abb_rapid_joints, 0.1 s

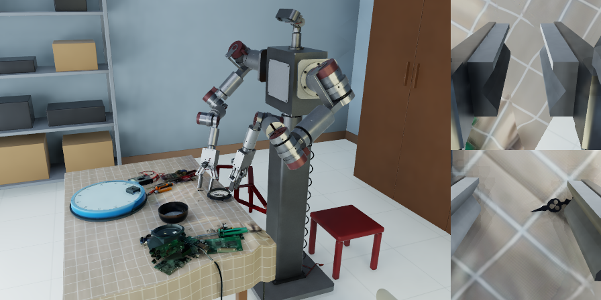R joints 129 -75 -137 -75 35 69 15, 350 -137 22, 28 27 -92, 65 -76 -2, 49. L joints 33 64 0 -115 -41 72 -48, 302 153 147, 18 -28 -94, -87 -50 -1, 17. Camera 895 1676 916, -32 -88 -34, -94 34 0
T_ROB_R: MoveAbsJ [129.2,-75.3,-137.0,-75.4,35.2,69.1,14.8], vmax, fine, tool0;
T_ROB_R: g_MoveTo 48.5;
T_ROB_L: MoveAbsJ [33.0,63.8,0.5,-115.2,-40.8,72.2,-48.2], vmax, fine, tool0;
T_ROB_L: g_MoveTo 17.4;

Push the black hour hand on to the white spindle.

T_ROB_R: MoveAbsJ [130.1,-78.8,-134.6,-74.5,31.3,75.0,22.4], vmax, fine, tool0;
T_ROB_R: g_MoveTo 50.3;
T_ROB_L: g_MoveTo 18.5;
